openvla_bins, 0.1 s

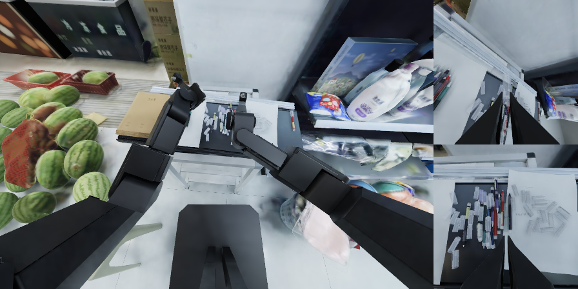R 92 -99 581, 6 -15 99, 99 11 -4, 4. L -65 -221 587, 39 -43 82, 71 -42 -56, 11. Base. Camera 531, 1 -48 -88

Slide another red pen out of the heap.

118 127 131 129 128 127 11 128 128 128 128 128 128 17 128 128 128
